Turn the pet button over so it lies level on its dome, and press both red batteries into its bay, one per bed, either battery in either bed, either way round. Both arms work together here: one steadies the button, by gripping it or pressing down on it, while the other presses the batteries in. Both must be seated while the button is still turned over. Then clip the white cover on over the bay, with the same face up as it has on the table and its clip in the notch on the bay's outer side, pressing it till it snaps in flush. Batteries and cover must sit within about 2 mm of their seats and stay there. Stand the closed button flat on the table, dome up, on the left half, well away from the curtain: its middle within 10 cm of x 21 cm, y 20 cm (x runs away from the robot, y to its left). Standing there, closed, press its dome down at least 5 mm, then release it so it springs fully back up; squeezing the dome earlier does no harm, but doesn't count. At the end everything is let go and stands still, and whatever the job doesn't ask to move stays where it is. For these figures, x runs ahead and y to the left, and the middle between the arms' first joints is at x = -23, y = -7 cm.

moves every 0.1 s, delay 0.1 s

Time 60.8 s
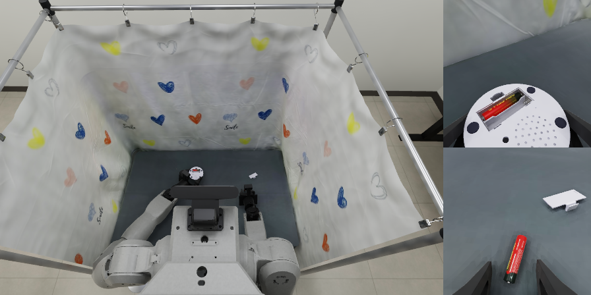C559 R544845383492552585600500510039e551802229 L472840407562525575577497437085e391798273

R499502500500500500461
R499502500500500500475
R499502500500500500492
R500502500500500500492
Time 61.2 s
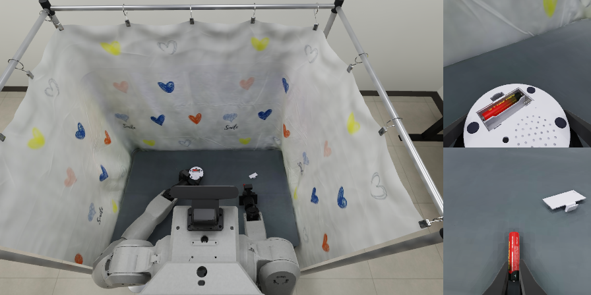C559 R544845384492551586600500510009e551802229 L472840407562525575577497437085e391798273

R500502499500500500492
hold
hold
hold
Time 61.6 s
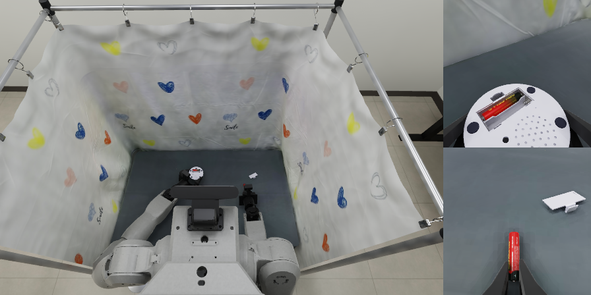C559 R544845384492551586600500510009e551802229 L472840407562525575577497437085e391798273

hold
R501482499
R502462498499499500492
R492455503500495500492
R484461508500491500492
R477481511497486500492
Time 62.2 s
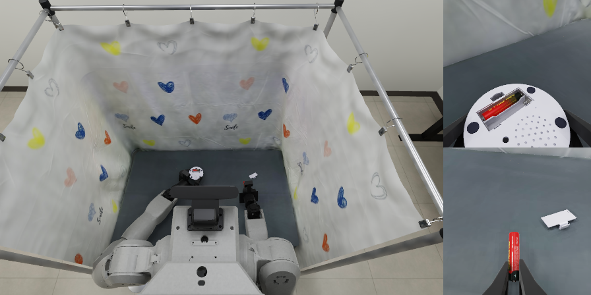C559 R540833384485555582598501518009e556803232 L472840407562525575577497437085e391798273

R470489514497482500492
R470490517497481499492
R471493516496481498492
R470493516496481499492
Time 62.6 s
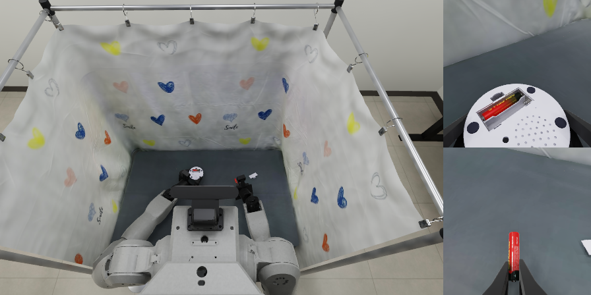C559 R526831388464560571590503544009e567805244 L472840407562525575577497437085e391798273

R470491517497481499492
R471491517497481499492
R471492517497481499492
R472492518497481499492
